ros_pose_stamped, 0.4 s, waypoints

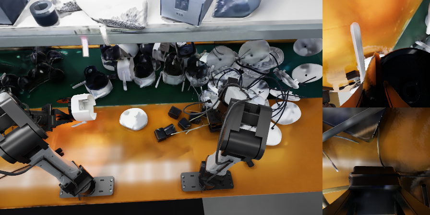R 235 -306 34, 2 1 -100, 12 -99 -1, 41. L 245 309 113, 29 -68 -68, 94 8 32, 17. Camera -143 -39 829, 51 -3 -86, -5 -100 1
right_pose: {position: {x: 0.2355, y: -0.3064, z: 0.0343}, orientation: {x: -0.998, y: -0.058, z: -0.008, w: 0.006}}
right_gripper: {position: 0.0407}
left_pose: {position: {x: 0.2450, y: 0.3094, z: 0.1127}, orientation: {x: 0.662, y: 0.633, z: -0.140, w: 0.376}}
left_gripper: {position: 0.0174}

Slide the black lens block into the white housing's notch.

right_pose: {position: {x: 0.2218, y: -0.2709, z: 0.0538}, orientation: {x: -0.997, y: -0.080, z: -0.018, w: 0.005}}
right_gripper: {position: 0.0248}
left_pose: {position: {x: 0.2451, y: 0.3095, z: 0.1128}, orientation: {x: 0.663, y: 0.632, z: -0.140, w: 0.377}}
left_gripper: {position: 0.0000}
